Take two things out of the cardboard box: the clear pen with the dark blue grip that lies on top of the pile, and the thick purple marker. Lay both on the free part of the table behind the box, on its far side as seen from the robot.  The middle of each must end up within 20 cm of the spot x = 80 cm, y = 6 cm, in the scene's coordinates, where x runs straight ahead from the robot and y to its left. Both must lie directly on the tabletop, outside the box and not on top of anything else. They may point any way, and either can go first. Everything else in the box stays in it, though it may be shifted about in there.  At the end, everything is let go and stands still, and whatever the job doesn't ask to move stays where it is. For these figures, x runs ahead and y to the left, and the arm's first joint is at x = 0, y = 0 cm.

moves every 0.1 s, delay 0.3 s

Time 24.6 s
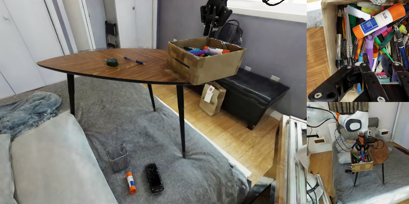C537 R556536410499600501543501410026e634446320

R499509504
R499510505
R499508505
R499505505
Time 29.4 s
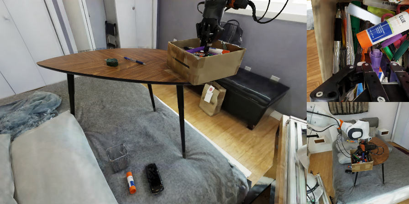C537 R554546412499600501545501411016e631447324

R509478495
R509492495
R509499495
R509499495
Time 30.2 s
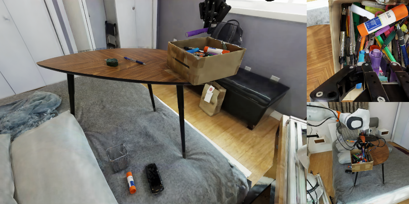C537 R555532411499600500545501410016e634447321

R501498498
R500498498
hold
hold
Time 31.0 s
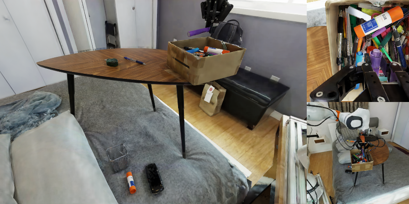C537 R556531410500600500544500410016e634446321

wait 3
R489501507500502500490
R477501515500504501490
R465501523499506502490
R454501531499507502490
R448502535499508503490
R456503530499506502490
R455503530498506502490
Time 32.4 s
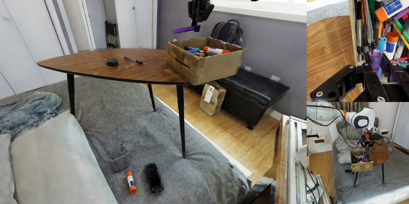C537 R541532420497600500535501406016e624449332

R454503528497507502490
R451503531497508503490
R458503526497506502490
R458509526497507503490
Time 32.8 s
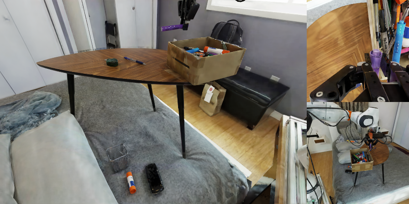C537 R530532426496600500528502404016e617453340

R457514527497507503490
R453518528497508503490
R461516524497506503490
R464524522497505502490
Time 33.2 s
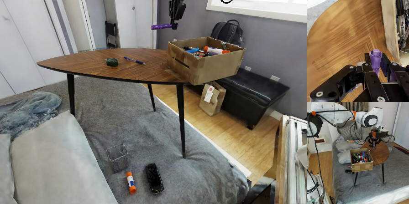C537 R520533432494600500522502402016e610459348

R467531520498504502490
R467537520498503502490
R472531518498502502490
R475535518
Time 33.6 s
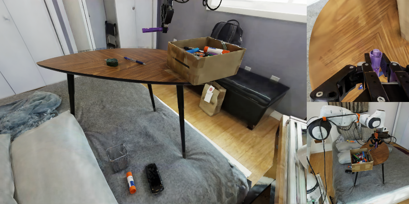C537 R511539437493600500517501401016e603466354

R478539517500501503490
R480541516500501503490
R483535514501501503490
R486531512501502503490
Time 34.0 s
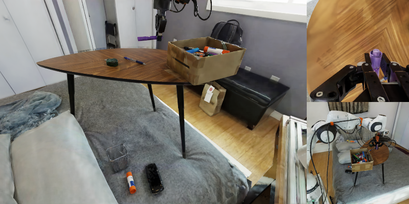C537 R506549439494600498516499401016e598472358

R488527511501502503490
R491524510501502503490
R493522509
R494520508
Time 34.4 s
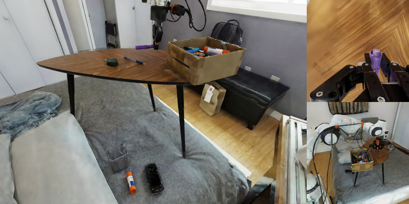C537 R503559440493600498516499401016e596476361

R495515507
R496514506
R496513506
R496515506
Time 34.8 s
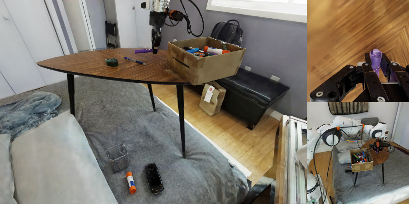C537 R502564441493600498516499401016e594477361

R496516506
R496515506
R497512506
R497509506
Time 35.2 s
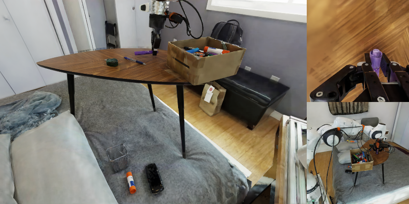C537 R502566441493600498516499401016e594478362

R497507506
R497507506
R497507505500501502516
R498507505500501502516
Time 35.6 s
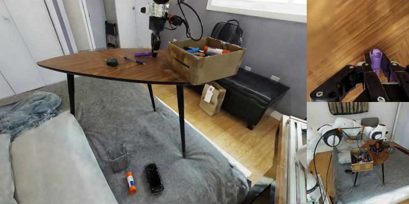C537 R502567441493600498516499401016e594479362

R499505504500501501516
R500503502500501501508
hold
hold
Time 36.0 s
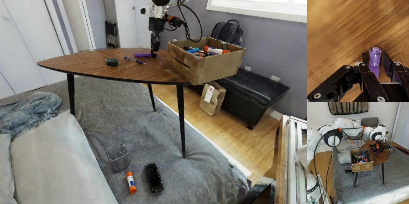C537 R501569442492600499515500401032e594479362

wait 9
R501491499
R501481499
R502463499499499500515
R503444499499499500515
R505429498499499500535
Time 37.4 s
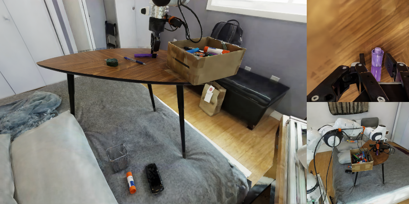C537 R501569442491600499514500401032e594479362

R506422497499499499526
R506430496499499499535
R505442495498499499528
R503462495498499499519
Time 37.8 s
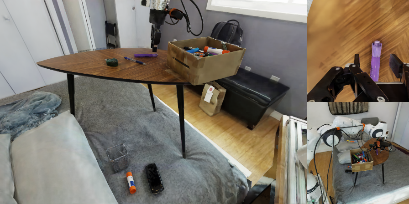C537 R502556443490600500514501401054e595477362

R502477496498499498509
R502486496
R502489496
R501489497
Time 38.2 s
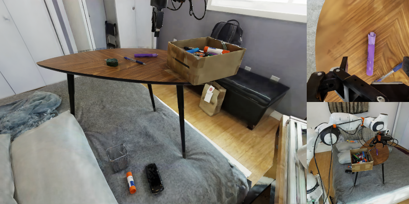C537 R502544443490599500514501401082e597475360

R501489497
R500490498
R499492500
R499496501
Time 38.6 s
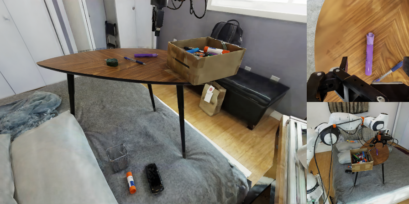C537 R503543442491600499514500401082e597475360

hold
R499502501
hold
hold
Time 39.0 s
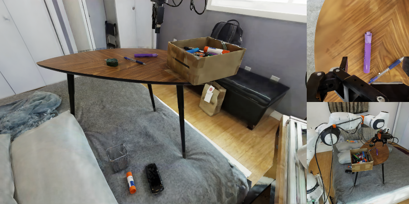C537 R503541442491600498515499401082e596475361

hold
R501498500
R502499500
R502499500
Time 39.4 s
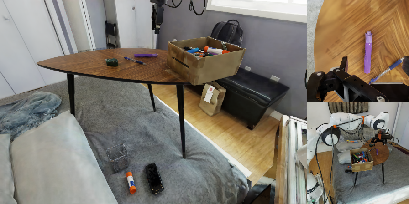C537 R502542442491600498515499401082e596476361

R502499500
R502499500
R502499500
R502499500
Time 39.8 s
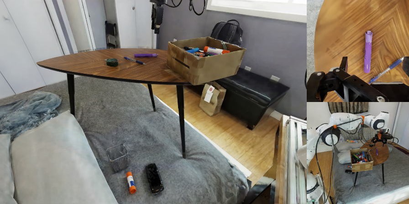C537 R502541442491600498515499401082e596476361

R502499500
R502499500
R502499500
R502499500
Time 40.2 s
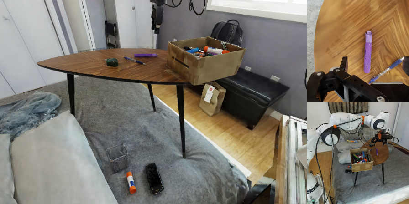C537 R502541442491600498515499401082e596476361

R502500500
hold
hold
hold
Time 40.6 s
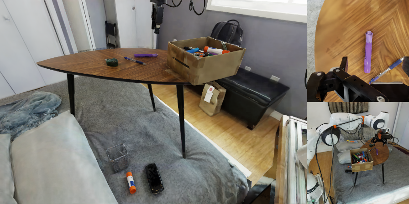C537 R502541442491600498515499401082e596476361

done
